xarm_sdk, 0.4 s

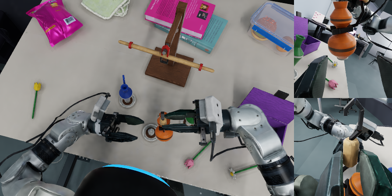R 220 -21 236, -25 96 -9, 97 25 -5, 14. L 204 48 151, 7 -96 26, -90 5 43, 49. Camera 88 -9 693, 36 9 -93, 25 -97 0
right.set_servo_cartesian([219.7, -20.9, 236.2, -151.3, -84.0, 75.8])
right.set_gripper_position(144)
left.set_servo_cartesian([203.8, 47.6, 150.8, 59.3, -59.7, 31.3])
left.set_gripper_position(503)

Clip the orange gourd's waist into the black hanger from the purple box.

right.set_servo_cartesian([265.8, -18.8, 214.1, -195.6, -84.9, 101.5])
right.set_gripper_position(0)
left.set_servo_cartesian([216.6, 78.5, 175.6, 62.6, -72.2, 42.5])
left.set_gripper_position(350)
